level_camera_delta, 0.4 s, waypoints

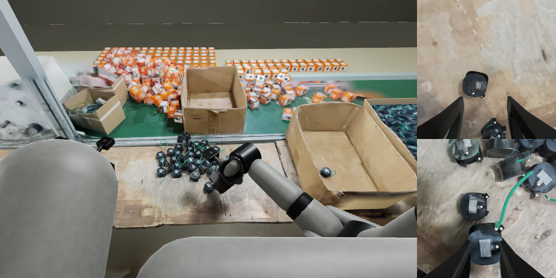R 40 635 394, -24 94 26, 76 1 65, 27. L -358 619 422, 10 94 33, 95 0 -31, 43. Base. Camera 696, 0 72 70, 100 0 0

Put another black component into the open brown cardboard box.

R501492503501500500481 L500500500500500500501 B500500500
